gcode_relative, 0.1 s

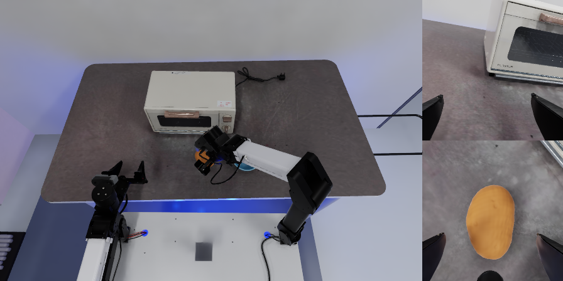R 283 -14 79, 30 36 -88, 78 -63 0, 88. L 234 275 119, 97 -15 -21, -10 -97 21, 88. Camera -128 -34 917, 50 1 -86, 1 -100 -1

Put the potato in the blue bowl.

T1 G91 G1 X0.3 Y-0.2 Z0.8
